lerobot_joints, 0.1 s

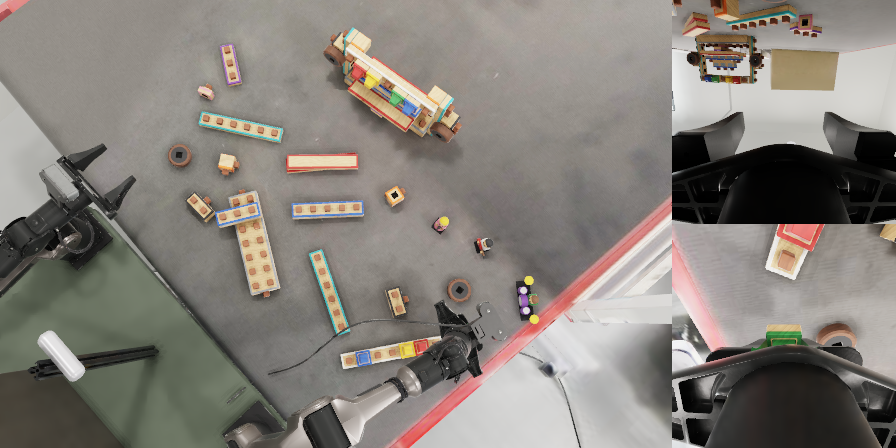R joints -15 123 -96 2 48 -6, 489 -428 75, 32 -4 -95, 18 98 2, 30. L joints 2 1 2 -3 13 1, 182 304 171, 99 2 -13, -2 100 -4, 86. Camera 304 -226 1498, 10 10 -99, 74 -68 0
{"right_j1.pos": -14.9, "right_j2.pos": 123.2, "right_j3.pos": -96.0, "right_j4.pos": 1.7, "right_j5.pos": 47.7, "right_j6.pos": -5.5, "right_grip.pos": 35, "left_j1.pos": 2.0, "left_j2.pos": 0.9, "left_j3.pos": 1.5, "left_j4.pos": -3.2, "left_j5.pos": 12.6, "left_j6.pos": 1.0, "left_grip.pos": 100}

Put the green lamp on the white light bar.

{"right_j1.pos": -11.6, "right_j2.pos": 115.0, "right_j3.pos": -85.1, "right_j4.pos": -4.2, "right_j5.pos": 44.9, "right_j6.pos": 7.4, "right_grip.pos": 20, "left_j1.pos": 2.0, "left_j2.pos": 0.9, "left_j3.pos": 1.5, "left_j4.pos": -3.2, "left_j5.pos": 12.6, "left_j6.pos": 1.0, "left_grip.pos": 100}
